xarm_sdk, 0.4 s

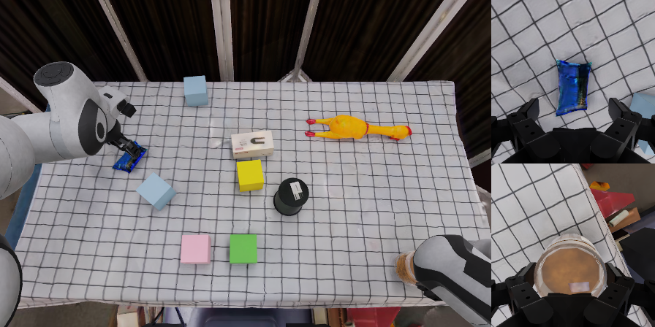R 244 -471 97, -1 2 -100, -89 46 2, 80. L 572 324 85, 0 0 -100, -50 -87 0, 85. Camera 223 -22 838, 37 -1 -93, 0 -100 1
right.set_servo_cartesian([243.8, -471.4, 96.7, 179.0, 0.7, -117.5])
right.set_gripper_position(803)
left.set_servo_cartesian([571.5, 324.3, 84.9, -179.8, 0.0, -29.8])
left.set_gripper_position(847)

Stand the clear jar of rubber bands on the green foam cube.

right.set_servo_cartesian([270.4, -409.2, 118.2, 180.1, 0.0, -116.8])
right.set_gripper_position(401)
left.set_servo_cartesian([571.5, 324.3, 84.9, -179.7, 0.0, -29.8])
